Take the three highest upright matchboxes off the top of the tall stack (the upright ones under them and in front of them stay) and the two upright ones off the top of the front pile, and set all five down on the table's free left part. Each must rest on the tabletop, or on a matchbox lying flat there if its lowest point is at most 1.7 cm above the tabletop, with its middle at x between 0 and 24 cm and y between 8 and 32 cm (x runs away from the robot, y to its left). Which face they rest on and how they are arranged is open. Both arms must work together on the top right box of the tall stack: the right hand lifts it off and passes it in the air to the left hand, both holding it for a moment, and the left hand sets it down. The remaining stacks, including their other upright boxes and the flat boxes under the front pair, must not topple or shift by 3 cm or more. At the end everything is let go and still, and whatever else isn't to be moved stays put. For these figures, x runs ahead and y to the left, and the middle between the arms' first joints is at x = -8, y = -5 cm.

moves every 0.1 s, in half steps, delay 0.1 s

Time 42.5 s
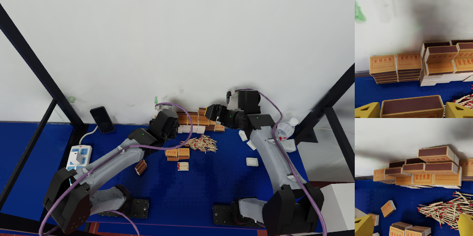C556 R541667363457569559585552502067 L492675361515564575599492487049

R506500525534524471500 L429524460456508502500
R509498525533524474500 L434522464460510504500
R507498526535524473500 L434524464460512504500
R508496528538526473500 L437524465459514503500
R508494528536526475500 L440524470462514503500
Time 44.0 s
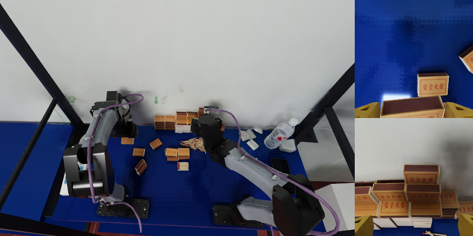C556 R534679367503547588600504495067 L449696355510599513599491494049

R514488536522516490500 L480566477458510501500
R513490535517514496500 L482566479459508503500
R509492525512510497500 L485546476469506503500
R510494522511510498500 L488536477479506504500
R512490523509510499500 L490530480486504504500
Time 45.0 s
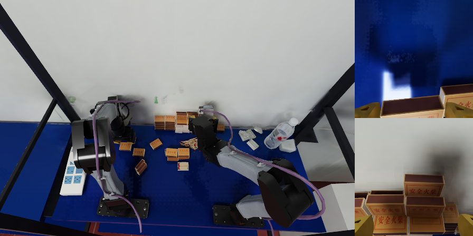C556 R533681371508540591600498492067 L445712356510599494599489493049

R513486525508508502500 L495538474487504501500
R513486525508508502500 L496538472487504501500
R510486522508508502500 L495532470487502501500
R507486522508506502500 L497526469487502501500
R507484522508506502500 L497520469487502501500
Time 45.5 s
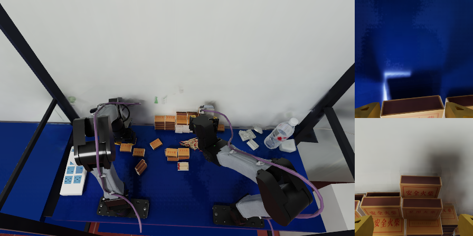C556 R534681372509540591600497491067 L445716356510599494599489493049

R506482520508506502500 L498518471487502501500
R506482520508506502500 L498518468487502501500
R506484517508506502500 L498518468487502501514
R505486511507506503500 L499514472487502501510
R504492507506504501500 L498508482491502501505
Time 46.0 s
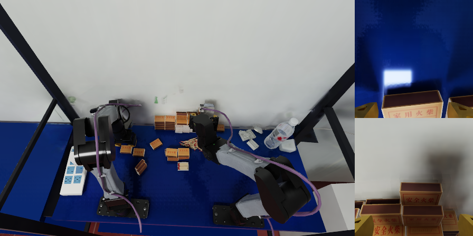C556 R534680374510538592599498490067 L445718354510599491599490493057

R504496502 L499502487493502500500
R504500500 L500500488
R504502500 L502498489
R503504498 L502498492
R502506499 L501498494
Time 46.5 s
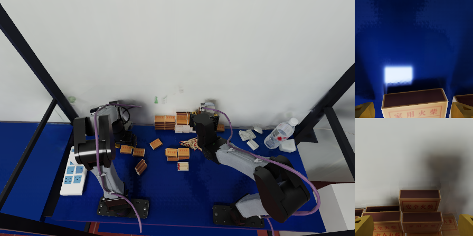C556 R535679375511536593599500488067 L444719353509599489599490492059

R501504497
R501506497
R501504497
R501504497
R501504497
R501504497
R501504497
R501504497
R501504497
R501504497
R501504497
R501504497
R503508512
R506510525
R507512533499502498500
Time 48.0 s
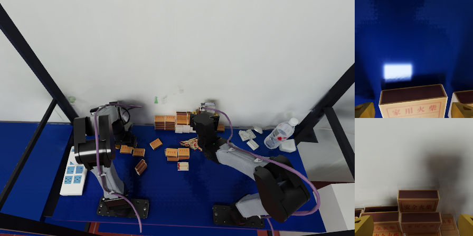C556 R536679375512536592599499488067 L444719352510599487599489492059

R499502536
R490486537508496505500
R486474537512496507500
R488474536512496507500
R487478535510496508500
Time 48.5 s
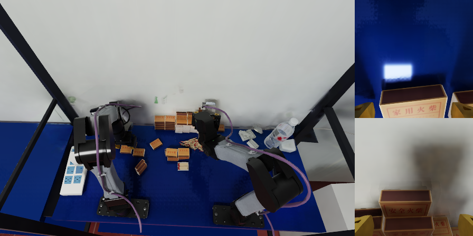C556 R539684379516538591599495485067 L444718352509599487599489492059

R487480535510496508500
R486478530509496506500
R485478524509494506500
R484476520509494506500
R485476517509494506500
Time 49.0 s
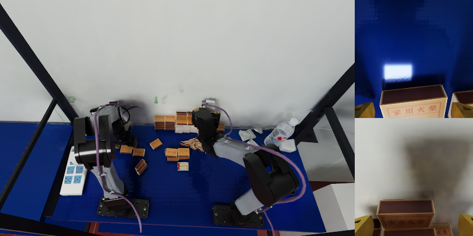C556 R539684382516538591599495484067 L444718352509599487599489492059

R486478516507496507500
R486480516507496507500
R488482515506496506500
R492490510505498504500
R495496503
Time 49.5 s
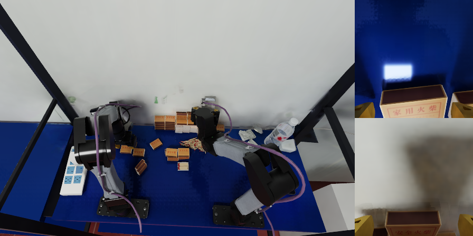C556 R537682384514535593599498486067 L444718352509599487599489492059

hold
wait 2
R500508500497500499500
R501514502494500499500
R499520503494500499500
R501522502493500497500
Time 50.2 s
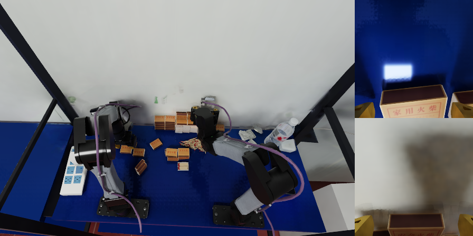C556 R537682385513535593599498486067 L444718352509599487599489492059

R503524501493500497500
R504522502493500497500
R504518502
R504512500
R504506500
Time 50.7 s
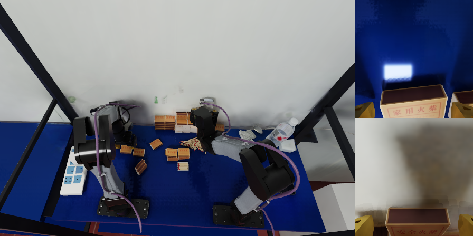C556 R537686385513538592599497487067 L444718352509599487599489492059

R504504500499500498495
R504504500499500498495
R504504500499502498494
R502504499499500498494
R502504499499500498494
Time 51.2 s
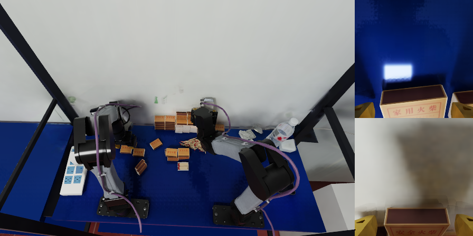C556 R537686385513538591599497487060 L444718352509599487599489492059

R502502499499500498494
R502502499499500498494
R502502499499500498494
R502502499499500498494
R502502499500502500494
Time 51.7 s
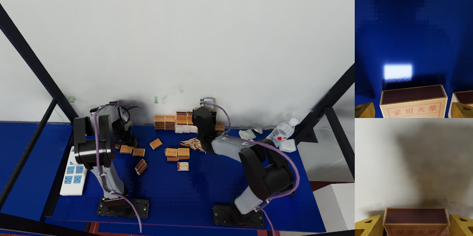C556 R537686385513538591599496487050 L444718352509599487599489492059

R502502499498502501494
R502502499498502501495
R502502499498502501507
hold
hold
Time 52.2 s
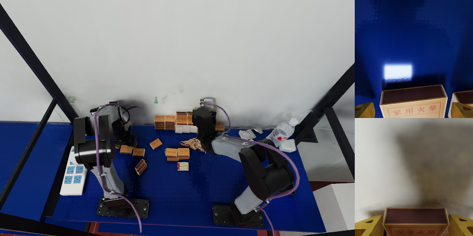C556 R537686385513538591599496487049 L444718352509599487599489492059

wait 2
R502496499500500500500 L500492500
R502488499503500501500 L502482499
R501474497507500503500 L504464500506496487500
R502458496510500505500 L509448496510494472500
R503434493517500508500 L521430491516492459507
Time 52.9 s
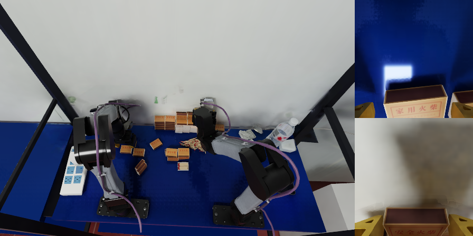C556 R537686385514538591599496487049 L443717353511599488599488493059

R503408491521500510500 L534414494521494451507
R501414480521484510500 L552408495522496445500
R499434469516470506500 L562410493521496444500
R492462455509456503500 L569414489517496441500
R483484444506446498500 L575414487517496441500
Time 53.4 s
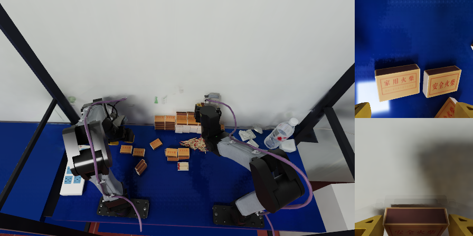C556 R539675383508531595600502491049 L446705353535594500594465497065

R469486441509438499500 L579414490516496440500
R461482439509434499500 L579414490516494440500
R454480439512434500500 L583416489516494440500
R451478439513432499500 L585418488514494441500
R447486436511432498500 L590424488513494439500
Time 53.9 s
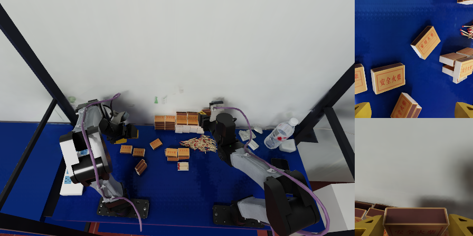C556 R538675374480531593598503520049 L456694352561579509579439497065

R446490435511432498500 L594432483508494438500
R441492434511432498500 L597438481504494436500
R439498430508430497500 L598438482502494437500
R438502433508430497500 L597440488502492437500
R438504433508432497500 L592442495505492437500
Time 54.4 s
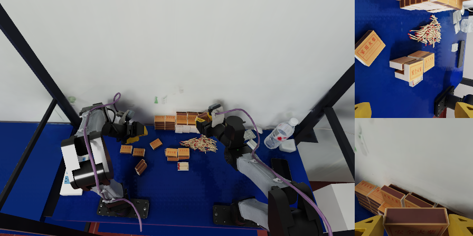C556 R531673367450528582586503552049 L470686350581557513558419497065

R435506435509432499500 L591446501505492437500
R432510439508432497500 L589448505505492437500
R448510453506448498500 L563454505506494451500
R454504461506452498500 L556452509507496452500
R456492469510456501500 L551454513507498455500
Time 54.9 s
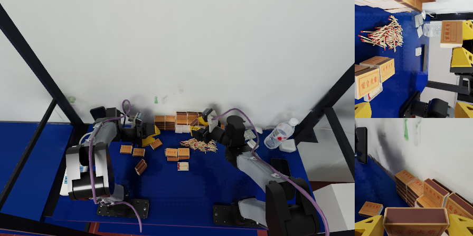C556 R522675360426528562565503576049 L484682349593534516534406501065

R457492473510456501500 L555460505506502458500
R467492474510464501500 L541456505509504466500
R469492475507468500500 L533452510513504475500
R470492476507470500500 L531454504515506483500
R472494478507472500500 L533460496513508487500
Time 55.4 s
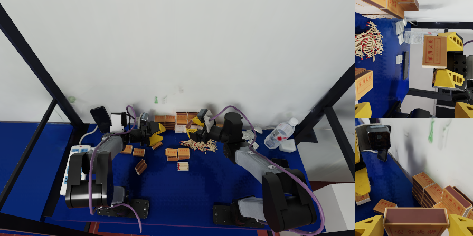C556 R517675358417526549551501586049 L491682352596519520519402505065

R472498478506472501500 L530468491512508490500
R472498475506472501500 L525476491512506492500
R472496475506472501500 L525480491510504494500
R472496475506474501500 L525486491509504496500
R478496476504478502500 L521488491508502497500
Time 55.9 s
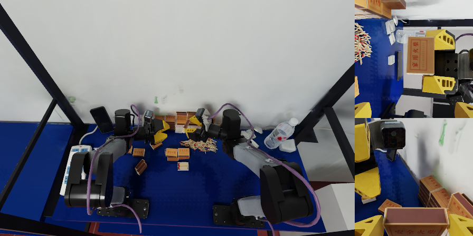C556 R515675358413526542544500590049 L496678352597515519515401502065

R480496477503482501500 L512490492508502497500
R483496478503484501500 L506494491506502498500
R484496479503484501500 L507496488506502498500
R483496478504486502500 L507496488505502497500
R484496479501486502500 L507496488505504497500
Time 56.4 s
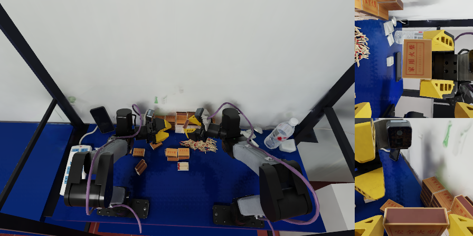C556 R514675358412526540541499591049 L497678353597515519515401501065

R486498483501488502500 L505494490506504498500
R491498487501492502500 L503490493506504498500
R496498493 L503492493506502498500
R498500497 L501492494506502498500
L501494494
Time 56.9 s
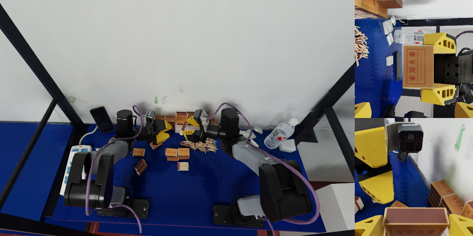C556 R512675356410525535535499594049 L498678352597514519514401500065

L501496497
hold
hold
hold
L522500508
L537502517
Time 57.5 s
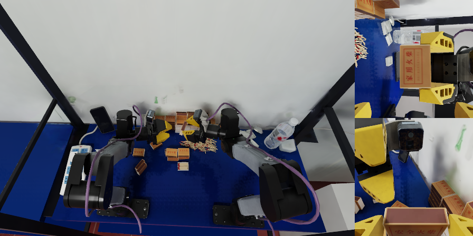C556 R512675356409525534535499594049 L498677351597513518514401498065

L545504526
L533510536497494502500
L526504540499490503500
L521498541501488502500
L521496541504490502500
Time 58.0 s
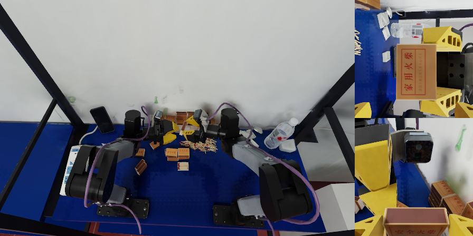C556 R512675356409525534535499594049 L506678351598513513513401500065

L520496539504490502500
L519496540506490501500
L518496539506490501500
L518496539503490501500
L515494538503490501500
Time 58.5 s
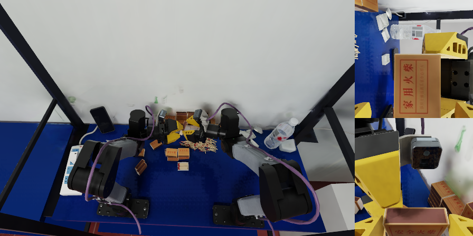C556 R512675356409524534535498594049 L510679352598513513514401500065

L511494536504490502500
L506496534504490502500
L503496531504490502495
L502498529503492501495
L502498529503492501494
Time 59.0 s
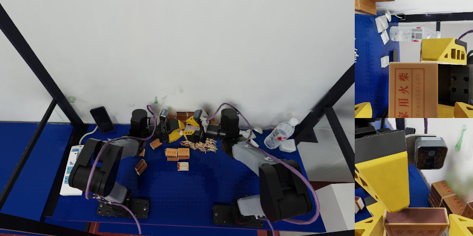C556 R512675356409524534535499594049 L511679353598513514514401500063

L502498529503492501494
L501498523503494501494
L500496514503496501494
L500498507503498501494
L499500503500498500494
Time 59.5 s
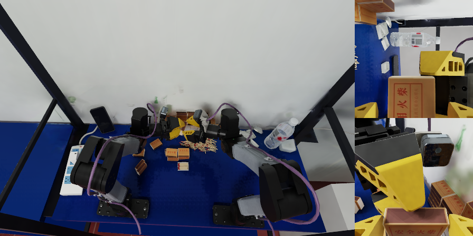C556 R512675356409525535535498594049 L511678356598513517514401499052

L499502503500498500494
L500502500500500500494
L500502500500500500494
L499500498500500500494
L499500498500500500494
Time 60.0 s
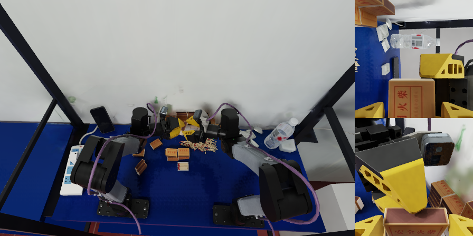C556 R512675356410525535535498593049 L511678357597513518514401499042

L499500498500500500494
L499500498500500500494
L501500497500502500494
L501500497500502500495
L501500497500502500495
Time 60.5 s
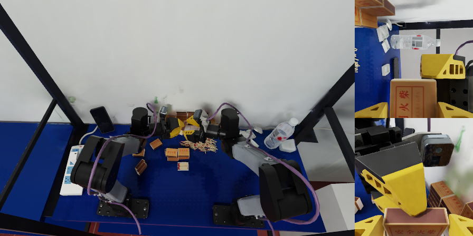C556 R512675356409524535535498593049 L511678357597514519514401499036

L501500497500502500507
hold
hold
hold
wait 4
R502500499499500498520
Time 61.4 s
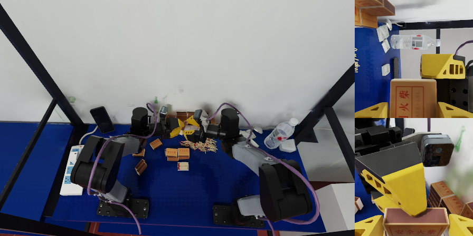C556 R512675356409524535535498593049 L511678357597514519514401499035

R502500499499500498520
R500500500500500500512
hold
R500496500
R500496500
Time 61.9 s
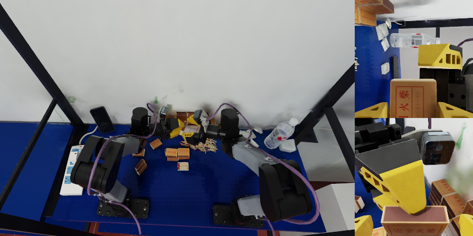C556 R512675355410525534535499594068 L511678357598513517514401499035

R512494497
R522490493
R542486487494512494500 L486500500
R559480481485526491500 L473498496
R576478477477536486500 L452498488504498517500
R587484480470544483500 L434496483506494532500
R593496486462546482500 L422496471511496543500
